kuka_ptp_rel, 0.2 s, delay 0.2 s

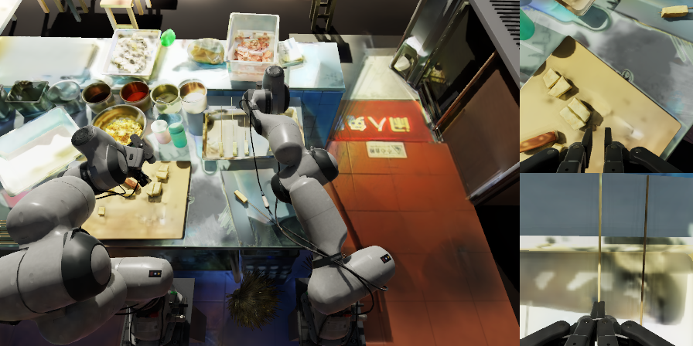R joints 27 75 -33 -42 34 121 0, 822 -110 62, 18 1 -98, 7 -100 0, 2. L joints 2 -26 12 -160 -11 140 70, 386 355 220, 15 -19 -97, -77 -64 0, 17. Camera -184 -33 1255, 50 -2 -86, 0 -100 3

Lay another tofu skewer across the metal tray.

R: PTP_REL {A1 -0.04, A2 0.04, A3 0.01, A4 0.06, A5 -0.02, A6 -0.06, A7 0.03}
R: GRIP(2.1)
L: GRIP(17.0)
